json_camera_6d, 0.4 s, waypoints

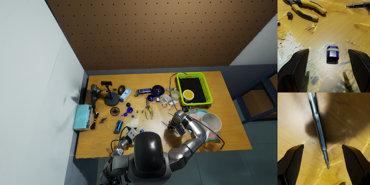R 242 249 986, 2 51 86, -78 55 -31, 52. L 0 281 975, 65 -33 69, 69 63 -35, 54. Camera 1037, 1 -47 -88
{"right": {"position": [0.242, 0.249, 0.986], "rotation": [0.626, 0.662, -0.412, -0.779, 0.547, -0.306], "gripper": 0.052}, "left": {"position": [0.000, 0.281, 0.975], "rotation": [0.318, -0.703, -0.636, 0.694, 0.630, -0.349], "gripper": 0.054}}

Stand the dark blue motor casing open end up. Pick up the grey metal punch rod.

{"right": {"position": [0.239, 0.249, 0.991], "rotation": [0.688, 0.620, -0.377, -0.725, 0.607, -0.326], "gripper": 0.051}, "left": {"position": [0.009, 0.279, 0.975], "rotation": [0.309, -0.687, -0.657, 0.682, 0.642, -0.351], "gripper": 0.049}}
